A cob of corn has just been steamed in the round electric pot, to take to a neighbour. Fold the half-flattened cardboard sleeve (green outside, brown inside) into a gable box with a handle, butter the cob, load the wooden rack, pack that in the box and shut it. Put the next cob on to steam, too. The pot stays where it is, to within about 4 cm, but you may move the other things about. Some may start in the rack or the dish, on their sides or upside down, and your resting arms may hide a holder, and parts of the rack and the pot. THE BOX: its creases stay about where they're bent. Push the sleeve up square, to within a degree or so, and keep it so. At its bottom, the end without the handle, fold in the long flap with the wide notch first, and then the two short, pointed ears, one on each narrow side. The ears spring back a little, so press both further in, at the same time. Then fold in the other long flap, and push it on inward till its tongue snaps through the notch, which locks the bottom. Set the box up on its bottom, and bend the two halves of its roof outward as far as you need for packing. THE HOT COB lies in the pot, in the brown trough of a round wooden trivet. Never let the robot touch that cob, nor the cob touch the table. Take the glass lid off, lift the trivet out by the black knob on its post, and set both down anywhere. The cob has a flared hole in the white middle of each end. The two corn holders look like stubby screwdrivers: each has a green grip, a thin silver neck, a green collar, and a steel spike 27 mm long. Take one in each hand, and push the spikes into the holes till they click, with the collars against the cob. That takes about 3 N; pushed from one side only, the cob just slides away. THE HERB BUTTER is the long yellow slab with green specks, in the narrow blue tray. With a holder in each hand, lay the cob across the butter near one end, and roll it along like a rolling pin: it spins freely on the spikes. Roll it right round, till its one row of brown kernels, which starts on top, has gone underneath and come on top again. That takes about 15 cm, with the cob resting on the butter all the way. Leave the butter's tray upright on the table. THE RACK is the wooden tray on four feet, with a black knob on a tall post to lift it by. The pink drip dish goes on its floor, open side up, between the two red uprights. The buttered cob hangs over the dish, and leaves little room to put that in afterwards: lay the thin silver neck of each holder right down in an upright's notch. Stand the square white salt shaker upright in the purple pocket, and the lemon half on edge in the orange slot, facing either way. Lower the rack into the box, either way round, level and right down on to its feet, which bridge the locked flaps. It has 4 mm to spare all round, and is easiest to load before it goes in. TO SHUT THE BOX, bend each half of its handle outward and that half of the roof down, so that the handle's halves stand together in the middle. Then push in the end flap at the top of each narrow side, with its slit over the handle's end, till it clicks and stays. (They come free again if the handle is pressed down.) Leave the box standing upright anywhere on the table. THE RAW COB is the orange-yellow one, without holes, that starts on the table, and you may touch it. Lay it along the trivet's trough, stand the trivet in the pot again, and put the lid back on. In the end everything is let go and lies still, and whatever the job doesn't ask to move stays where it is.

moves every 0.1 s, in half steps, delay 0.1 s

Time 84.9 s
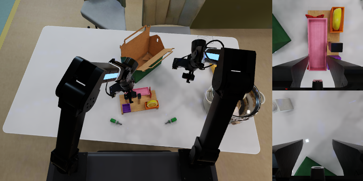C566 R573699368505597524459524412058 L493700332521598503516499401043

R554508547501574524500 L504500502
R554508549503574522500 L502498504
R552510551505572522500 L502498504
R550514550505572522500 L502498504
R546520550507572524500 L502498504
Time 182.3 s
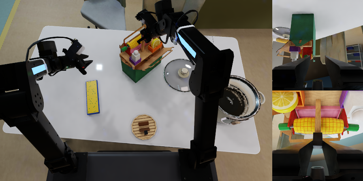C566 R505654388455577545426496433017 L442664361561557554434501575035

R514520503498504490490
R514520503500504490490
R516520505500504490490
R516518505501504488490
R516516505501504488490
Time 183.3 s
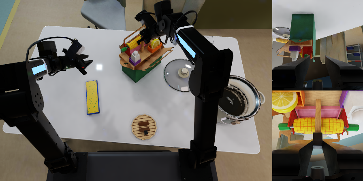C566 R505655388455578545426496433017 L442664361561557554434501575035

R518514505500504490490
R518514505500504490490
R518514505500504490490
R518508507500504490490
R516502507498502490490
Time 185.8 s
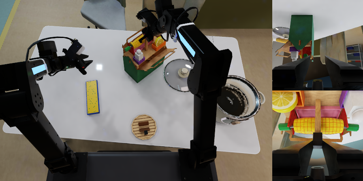C566 R508655390462581545426502433017 L442664361561557554434501575035

R490494498
R492494498
R492494498
R492494498
R490494498
R492494498
R492494498
R490494498
R492494498
R492494498
R492494498
R492494498
R492494498
R492494498
R492494498
R494494496
R498494496502500506490
R502496496504500506490
R506496498504502506490
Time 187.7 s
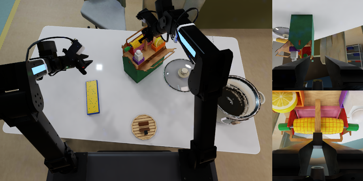C566 R508654389460580545426500433017 L442664361561557554434501575035

R508496500504502506490
R508496500504502506490
R506500502
R504504502
R502506502
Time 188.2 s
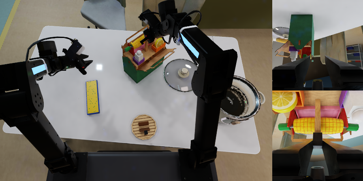C566 R509655389458578547425499434017 L442664361561557554434501575035

R502506502
R502508502
R502510502
R504510502
R504510504
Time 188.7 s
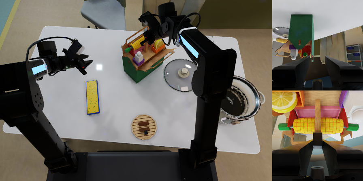C566 R509657388458577547425499434017 L442664361561557554434501575035

R502506504
R502506502
R502506502
R502504500
hold
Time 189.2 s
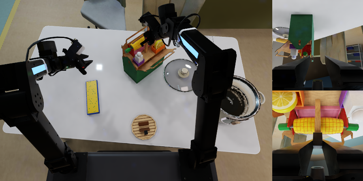C566 R509658389458577547425499434017 L442664361561557554434501575035

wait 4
R502510500500502498490
R502516498
R502528498
R502536500
R502540502
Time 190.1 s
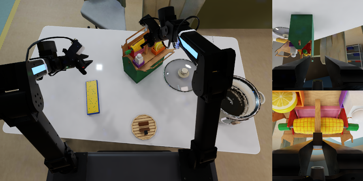C566 R510662388458577547425499434017 L442664361561557554434501575035

R502544502
R502558502
R502574504
R504584504
R504584502
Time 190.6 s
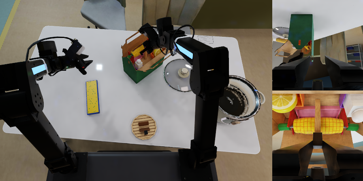C566 R510677388458578547424499435017 L442664361561557554434501575035

R502580504
R500578504
R500558504
R500536502
R500520504
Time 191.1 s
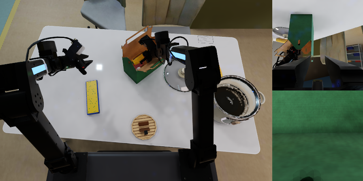C566 R510692388459578547424499435017 L442664361561557554434501575035

R500522504
R502518500
R502516496
R502514494
R502514496
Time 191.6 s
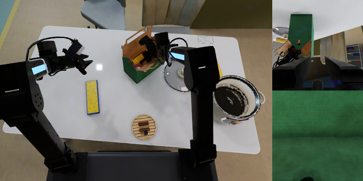C566 R510693389458576549424500435017 L442664361561557554434501575035

R504516494
R502516494
R502514494
R504514494
R504516494
R502516494
R502514494
R504514496
R504516494
R502516494
R502514494
R504514496
R502514494
R502516494
R504516494
R504514494
R502514494
R502516494
R504516494
R502514494
R502514494
R504516494
R504516494
R502514494498500498524 L514498507
R502514494498500498524 L525494515
R506508490496500496519 L547488532
R515506481492500494500 L562484543
R519490473492500494500 L580482554
R524480469490502494500 L587482560
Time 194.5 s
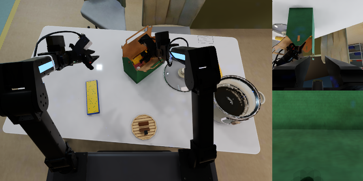C566 R510689389456574551425501434039 L454660369562557554434500575035

R528466463490502494500 L591482564498498500495
R532456457490502494500 L589482562498498500495
R538440452490502494500 L587484560496496500495
R541428448490502494500 L589486560
R543426440488500493500 L589488560
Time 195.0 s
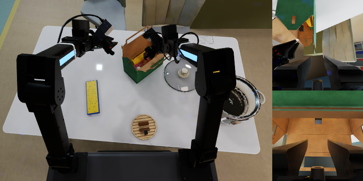C566 R515670383457574552424502435039 L476654384562557554435500576029

R541430434488500493500 L589490558
R535466438490520508500 L568506545
R525496443493540520500 L547522532
R518518455495554528500 L521530517
R518514465499560530500 L506526510
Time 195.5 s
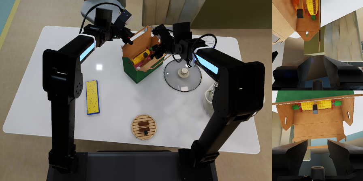C566 R521658371458569559415492448039 L492655393562558553435501576029

R518512469502562532495 L502514506
R518514469502564534495 L500508506
R519516471502564534495 L498504506
R519516471502564534500 L498504506
R522516469502566532500 L498504506
